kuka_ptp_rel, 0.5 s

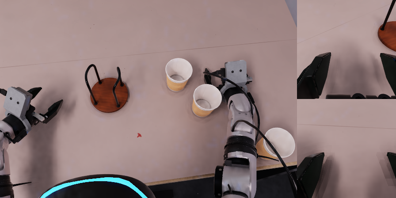R joints -38 -27 -15 44 10 9 17, 416 -303 18, 93 -3 -36, -2 -100 5, 82. L joints -31 40 5 16 -16 24 -47, 381 177 55, 73 -57 -38, -62 -79 -1, 67. Camera 70 -41 678, 39 -6 -92, -14 -99 0

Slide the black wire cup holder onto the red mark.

L: PTP_REL {A1 -16.14, A2 4.98, A3 -10.81, A4 13.09, A5 1.04, A6 -8.55, A7 -26.64}
L: GRIP(52.4)
